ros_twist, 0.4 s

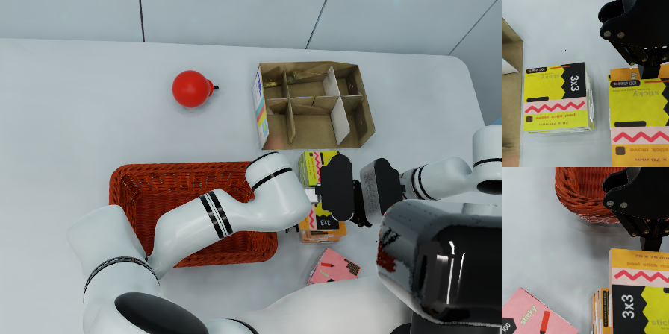R 260 -126 100, 10 34 -94, 99 -1 11, 0. L 263 -27 98, 19 -31 -93, -98 2 -20, 0. Camera 3 205 928, 39 -17 -91, -9 -98 15

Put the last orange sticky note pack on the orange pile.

right_twist: {linear: {x: -0.002, y: -0.066, z: -0.068}, angular: {x: -0.04, y: 0.00, z: 0.00}}
right_gripper: {position: 0.000}
left_twist: {linear: {x: 0.001, y: -0.025, z: -0.070}, angular: {x: 0.02, y: 0.00, z: 0.01}}
left_gripper: {position: 0.000}
